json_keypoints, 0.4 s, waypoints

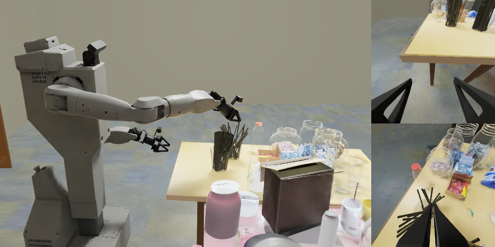R 867 94 240, 69 33 -65, 40 -92 -4, 5. L 446 239 -5, 93 0 -38, 1 -100 2, 89. Base. Camera 731 -1734 881, -8 94 -34, 100 9 0
{"right": {"points": [784.9, 54.0, 317.4, 862.3, 104.9, 240.1, 872.1, 82.3, 239.0]}, "left": {"points": [334.8, 239.8, 40.2, 446.1, 184.8, -4.2, 445.5, 294.1, -6.5]}, "base": [0.0, 0.0, 0.000]}

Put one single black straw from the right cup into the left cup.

{"right": {"points": [783.4, 53.7, 299.5, 861.5, 102.9, 222.1, 870.2, 82.7, 221.1]}, "left": {"points": [334.9, 239.8, 40.3, 446.3, 184.8, -4.1, 445.6, 294.1, -6.3]}}
